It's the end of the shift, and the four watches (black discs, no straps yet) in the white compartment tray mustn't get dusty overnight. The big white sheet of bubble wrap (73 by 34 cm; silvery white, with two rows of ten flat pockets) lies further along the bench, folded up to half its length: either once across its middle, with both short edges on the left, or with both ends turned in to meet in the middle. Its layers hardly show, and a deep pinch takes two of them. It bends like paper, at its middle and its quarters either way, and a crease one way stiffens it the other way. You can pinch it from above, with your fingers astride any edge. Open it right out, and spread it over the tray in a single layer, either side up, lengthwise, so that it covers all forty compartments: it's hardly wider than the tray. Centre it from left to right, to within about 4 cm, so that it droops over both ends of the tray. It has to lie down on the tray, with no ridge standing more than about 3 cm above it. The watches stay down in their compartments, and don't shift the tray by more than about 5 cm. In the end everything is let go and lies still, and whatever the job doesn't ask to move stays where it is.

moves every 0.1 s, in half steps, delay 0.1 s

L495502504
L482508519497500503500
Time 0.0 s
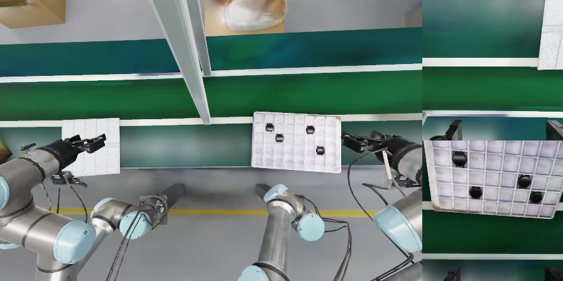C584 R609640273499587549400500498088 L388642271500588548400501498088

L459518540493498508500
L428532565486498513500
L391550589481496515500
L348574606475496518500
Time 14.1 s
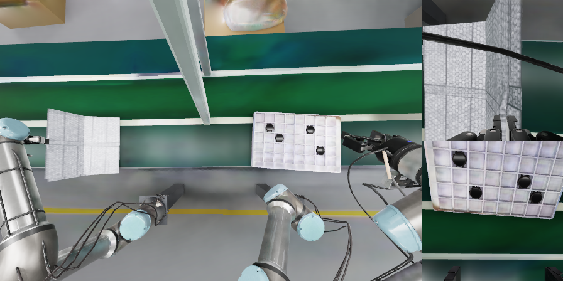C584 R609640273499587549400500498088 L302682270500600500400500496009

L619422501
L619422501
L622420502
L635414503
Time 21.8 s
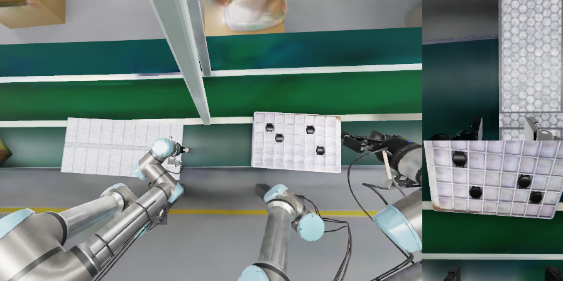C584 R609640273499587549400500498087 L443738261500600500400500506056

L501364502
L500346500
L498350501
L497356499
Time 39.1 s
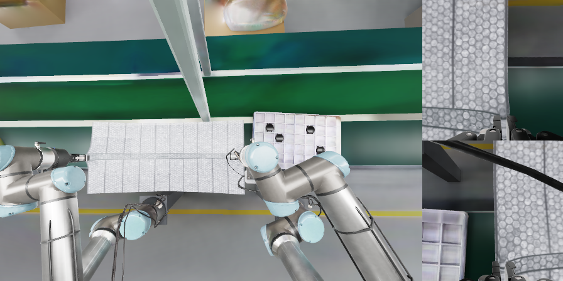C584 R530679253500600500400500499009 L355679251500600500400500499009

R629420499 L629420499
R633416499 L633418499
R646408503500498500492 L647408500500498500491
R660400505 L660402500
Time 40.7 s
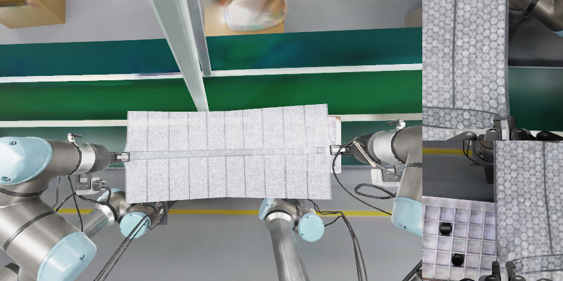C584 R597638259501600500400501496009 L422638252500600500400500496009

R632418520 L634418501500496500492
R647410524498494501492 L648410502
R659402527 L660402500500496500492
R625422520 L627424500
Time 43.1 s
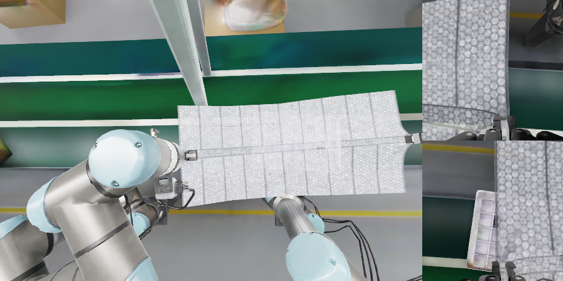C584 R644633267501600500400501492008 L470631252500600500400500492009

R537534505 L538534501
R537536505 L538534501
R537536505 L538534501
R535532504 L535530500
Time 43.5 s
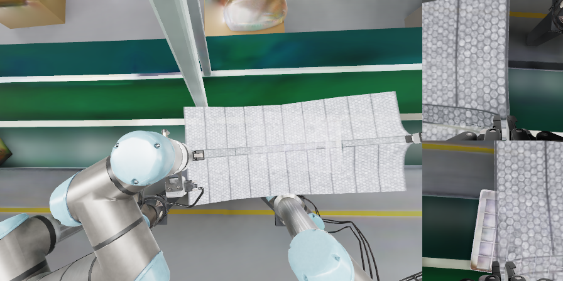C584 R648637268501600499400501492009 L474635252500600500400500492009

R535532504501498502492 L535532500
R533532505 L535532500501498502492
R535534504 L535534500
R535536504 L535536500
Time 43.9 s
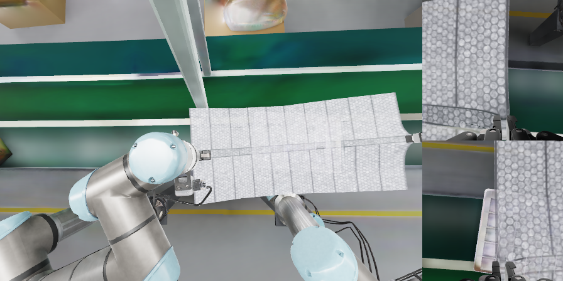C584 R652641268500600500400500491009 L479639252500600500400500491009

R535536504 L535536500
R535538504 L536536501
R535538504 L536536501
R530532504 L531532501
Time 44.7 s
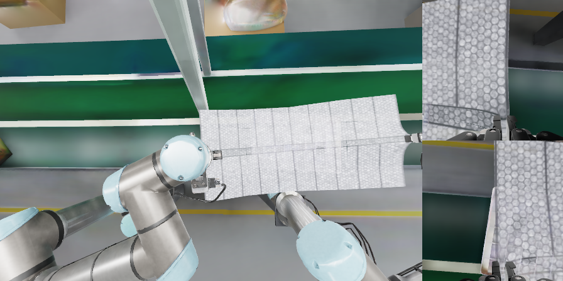C584 R660649269500600500400500491009 L486647253500600500400500491009

R524538505 L534538507
R526538504 L534538507
R525538502 L534538507
R521532502 L528534505
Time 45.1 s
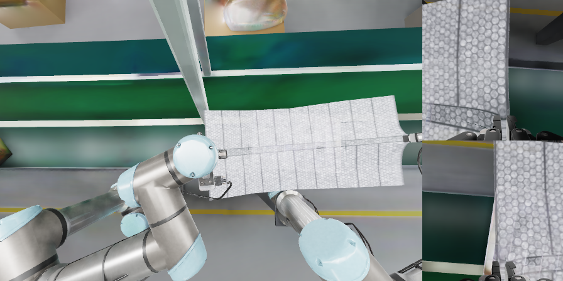C584 R663653270500600500400500491008 L490651253500600500400500491009

R521534502 L526534510
R521534502 L524534514
R521536504500502500492 L523536518500502500492
R523536503 L522538521
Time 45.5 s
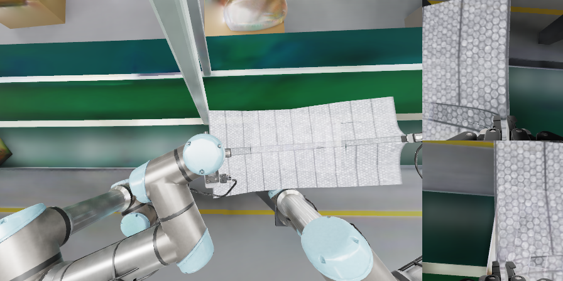C584 R665657270500600500400500491008 L494655254500600500400500491009

R523538503500504500492 L521540523500504500492
R523538503 L522540525
R523538503 L522540525500504500492
R521534502500504500492 L519534522
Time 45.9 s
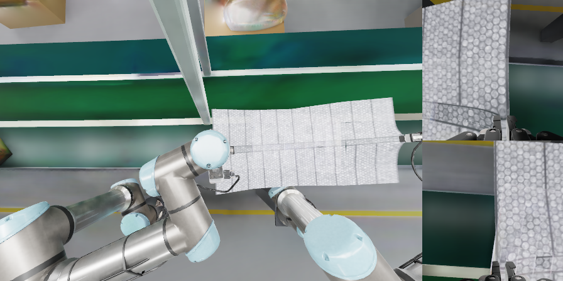C584 R668661270500600500400500492008 L496659257500600500400500492009

R521534502 L517534523498504501492
R521534502 L517536523
R522536501500504500492 L518538525498506501492
R522538501 L518540525
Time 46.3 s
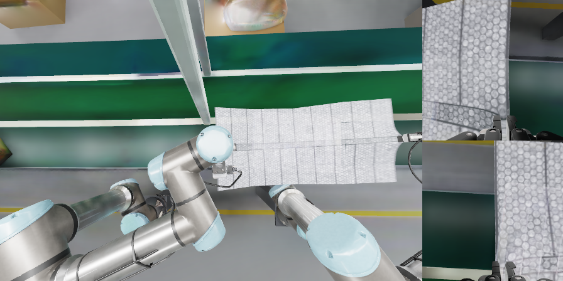C584 R670665271500600500400500493008 L498663260500600500400500494009

R522538501500506500492 L517540528
R522538501 L517540528500504500492
R522540501 L517540528
R521534502 L515536524500504500492
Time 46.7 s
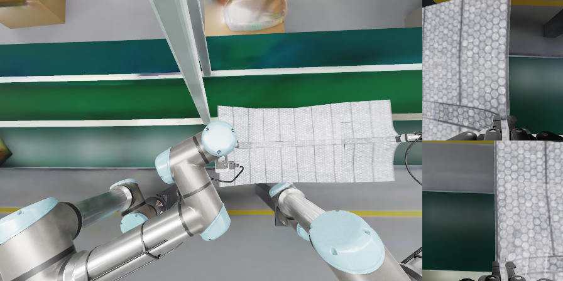C584 R673669271500600500400500495008 L501667263500600500400500495009

R521534502500504500492 L515536524
R521534502 L513536525500504500492
R521536502500504500492 L513538525500504500492
R522538501500504500492 L514540527500506500492
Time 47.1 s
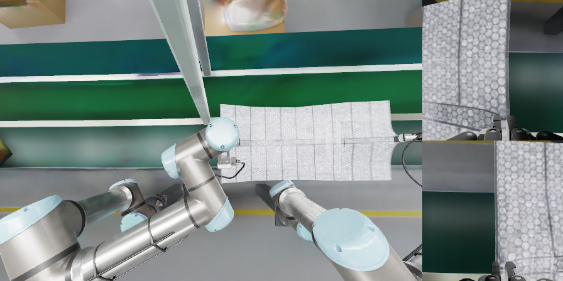C584 R675673271501600500400501497008 L502671266500600500400500497009

R522540501500506500492 L514542527
R522540501 L516542526
R522540501 L517542528501504502492
R518534501 L512536523
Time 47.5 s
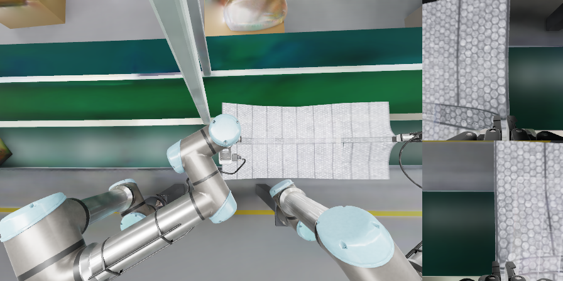C584 R678678271501600500400501499008 L504676269501600500400501499009

R518534501498504501492 L513536525499504503491
R517534499 L513536525
R518536501498504501492 L513538525498504501492
R520538500 L516538526
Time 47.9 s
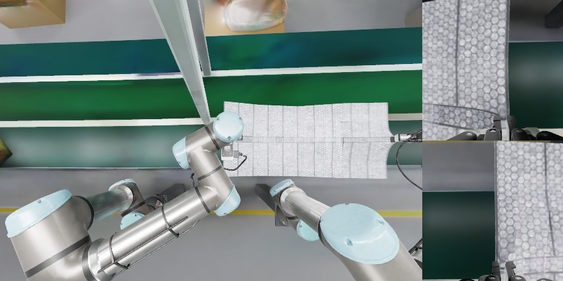C584 R680682272501600500400501500008 L506680272500600500400500500009

R520540500500504500492 L516540526500504500492
R520540500 L517540528500506500492
R520540500500506500492 L517542528
R517536499 L514536522
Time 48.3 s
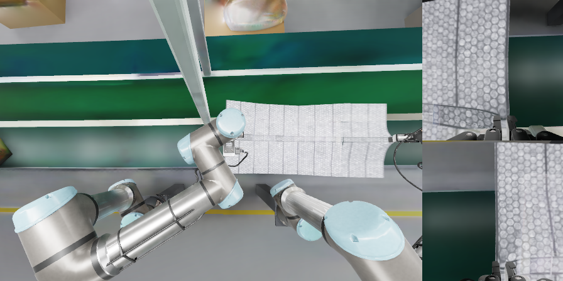C584 R682686272501600500400501501008 L508685275500600500400500502009

R515536500 L514536522
R515536500 L516536521500504500492
R515538500500504500492 L517538523
R518540501 L518540525
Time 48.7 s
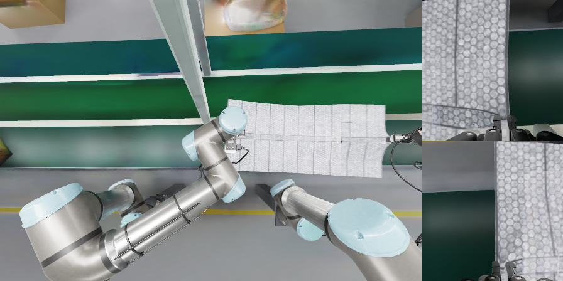C584 R684690272501600500400501503008 L510689277500600500400500503009

R518540501 L518540525500504500492
R518540501501504502492 L518542525
R518540501 L520542524500504500492
R515536500 L516536521
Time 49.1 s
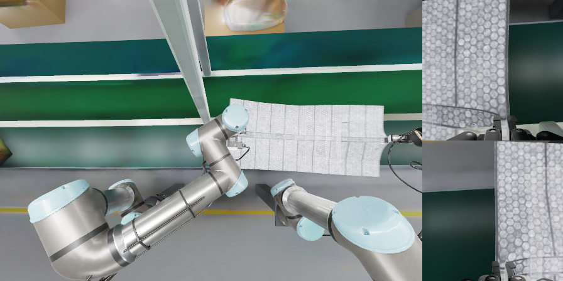C584 R686695272501600500400501505008 L512694280500600500400500505009

R517536499500504500492 L517536519
R517536499 L518536516
R520538500 L522538514500504500492
R522540499 L522540514
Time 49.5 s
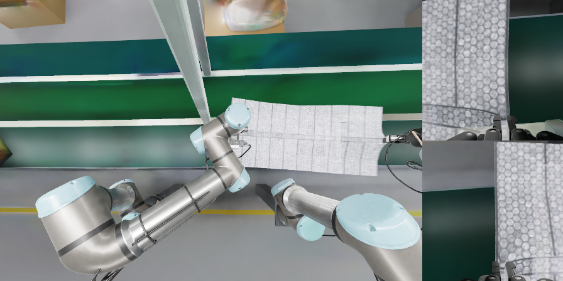C584 R688699272501600500400501506008 L514698282500600500400500506009

R523540498 L524542514
R523542498500502500492 L524544514
R523542498 L524544514
R519536498 L521538513
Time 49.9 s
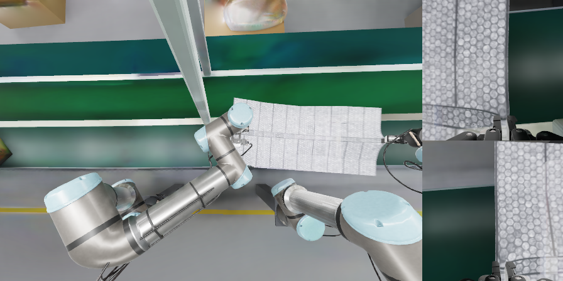C584 R691703272501600500400501507008 L516703284500600500400500507009

R514538498 L517538508
R508542499 L511542506
R504546500 L508544503
R502548499 L503550501
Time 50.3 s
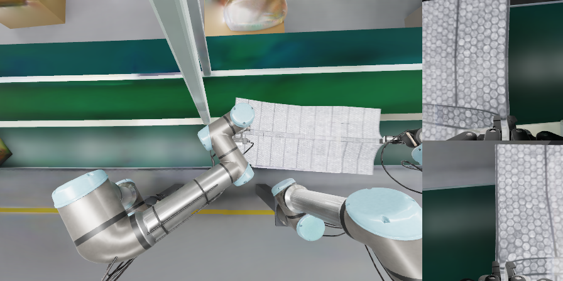C584 R692708272501600500400501507008 L518707285500600500400500507009

R502550499 L500552500
R500552500 L499554498
R500550500 L499552498
R499546498 L499548498
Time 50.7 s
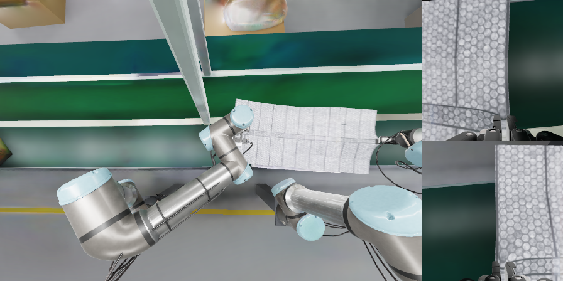C584 R693714272501600500400501507008 L519713285500600500400500507009

R501544497 L499544498
R502540499 L497542499
R504538498 L497538499
R504534498 L496536500
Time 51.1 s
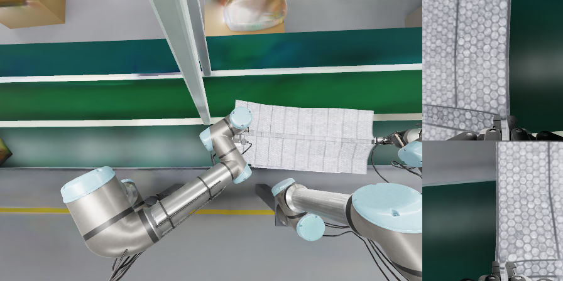C584 R693718272501600500400501507008 L518718285500600500400500507009

R504532498 L496534500
R504530498 L496530500
R504528498 L496528500
R504524498 L496526500
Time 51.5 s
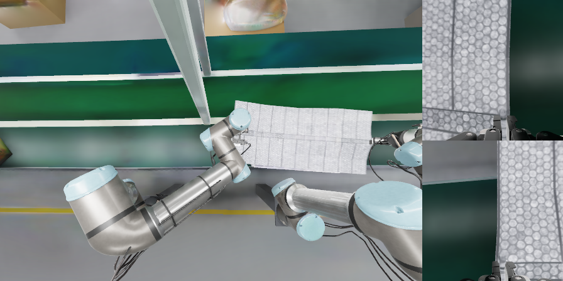C584 R693722272501600500400501507009 L518722285500600500400500507009

R502522499 L496524500
R502520499 L496522500
R502518499 L496520500
R502516499 L496518500
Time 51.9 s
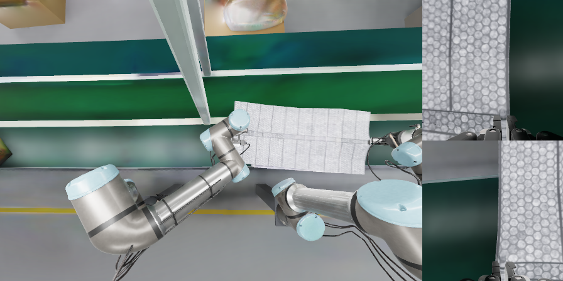C584 R694724272501600500400501507009 L518724285500600500400500507009

R501516497 L496516502
R501514497 L496516502
R501514497 L496514502
R501512497 L496514502
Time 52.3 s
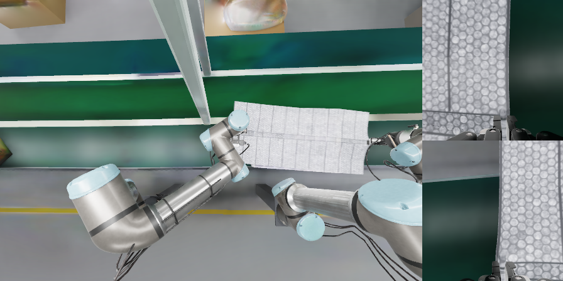C584 R694726272501600500400501507009 L518726285500600500400500507009

R502512499 L497512499
R502510499 L497512499
R500510500 L497512499
R500510500 L497512499
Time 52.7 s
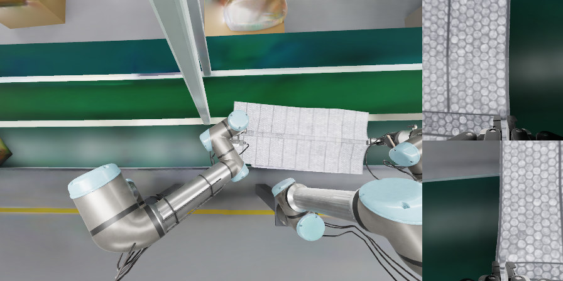C584 R694727272501600500400501507009 L517727285500600500400500507009

R499510498 L498512501
R499512498 L498512501
R501512497 L498512501
R502512499 L496512502
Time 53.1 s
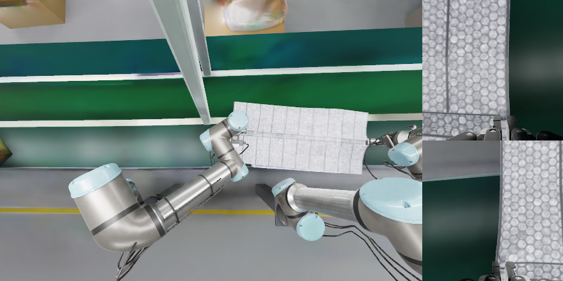C584 R694728272501600500400501507009 L517728285500600500400500507009

R502510499 L496510500
R502508499 L496508500
R499504498 L497506499
L498506501
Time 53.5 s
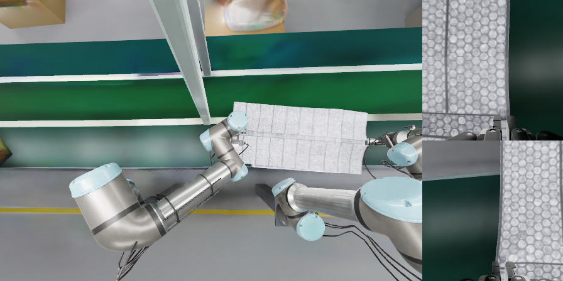C584 R694729272501600500400501507009 L517728285500600500400500507009

L498504501
L498504501
hold
hold
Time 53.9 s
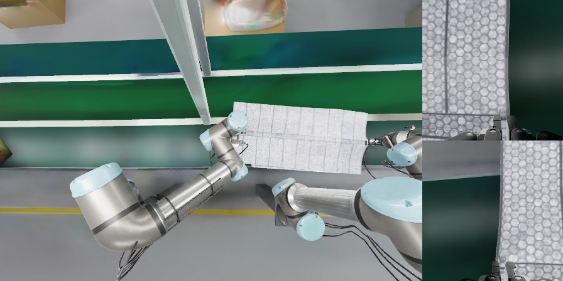C584 R694729272501600500400501507009 L517729285500600500400500507009

hold
hold
hold
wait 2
R500498500500502500540 L500498500500502500540
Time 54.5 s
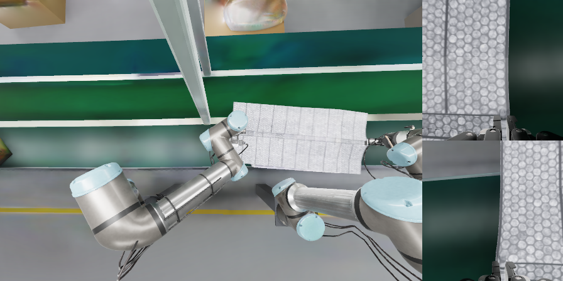C584 R694729272501600500400501507009 L517729285500600500400500507009

R501498502500502500540 L500498500500502500540
R501496502500502500540 L500496500500502500540
R501494502500500500540 L500494500500500500540
R503478501500500500539 L502478499500500500540
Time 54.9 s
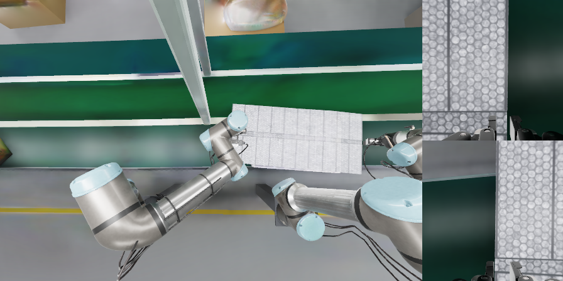C584 R694729272500600500400500508035 L517729285500600500400500508032

R503464501500500500525 L502462499500500500528
R503428501500500500512 L503424501502500499513
R503396501500500500511 L503392501502500499512
R501370502 L503366501
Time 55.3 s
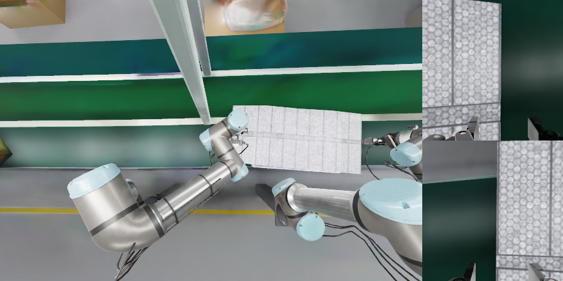C584 R694724272500600500400500508060 L517724285499600500400499508059

R501354502 L502350499
R500344500 L502342499
R500340500 L502338499
R500338500 L502336499
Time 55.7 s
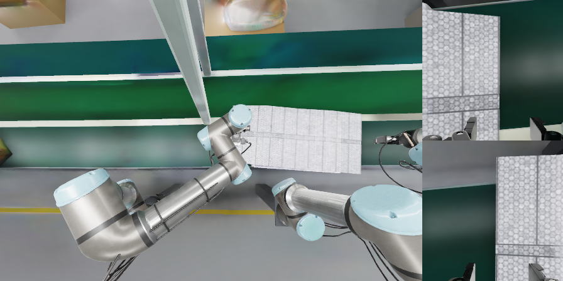C584 R694706272500600500400500508060 L517706285499600500400499508060

R500338500 L502336499
R500350500 L501346497
R500360500 L501358497
R500398500 L499396498
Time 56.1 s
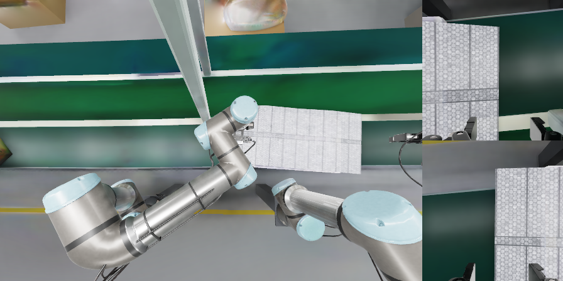C584 R694688272500600500400500508060 L517688285499600500400499508060

R500432500 L499430498
R500462500 L500460500
R500480500 L502478499
R500492500 L502488499
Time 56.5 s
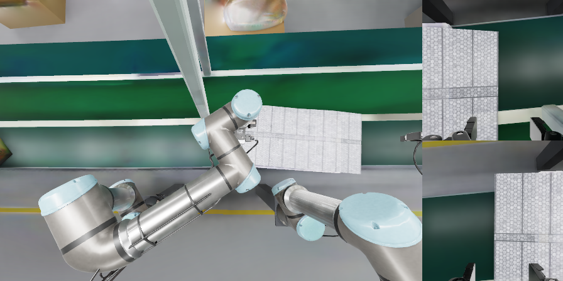C584 R694679272500600500400500508060 L517680285499600500400499508060

L502492499
R501504502
R501508502
R501508502
